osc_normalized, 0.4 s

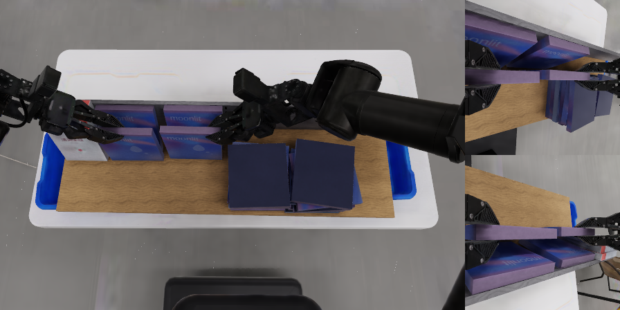R 459 58 243, -6 77 -64, 99 -1 -10, 19. L 457 286 245, -8 -76 -64, -99 0 12, 18. Camera 165 3 1002, 30 1 -95, 2 -100 0

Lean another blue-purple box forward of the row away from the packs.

[0.033, -0.001, -0.033, 0.000, 0.000, 0.000, 1.00, 0.035, -0.004, -0.035, 0.000, 0.000, 0.000, 1.00]
